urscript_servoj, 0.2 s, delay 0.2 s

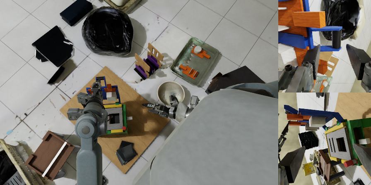R joints -116 34 3 127 113 28 -15, 243 -136 303, 83 38 -40, -37 -17 -91, 78. L joints 47 -67 8 -115 -117 -1 -59, 474 -63 367, 55 -55 -63, 43 -46 78, 41. Camera 123 51 1200, 21 -23 -95, -75 -67 0
servoj([-2.0252, 0.5952, 0.0441, 2.2158, 1.9808, 0.4834, -0.2654]) # right
rq_move(59) # right
servoj([0.8228, -1.1650, 0.1479, -2.0131, -2.0417, -0.0259, -1.0271]) # left
rq_move(153) # left

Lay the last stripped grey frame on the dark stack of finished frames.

servoj([0.8018, -1.0072, 0.1529, -2.0767, -2.1023, 0.1859, -1.0520]) # left
rq_move(161) # left
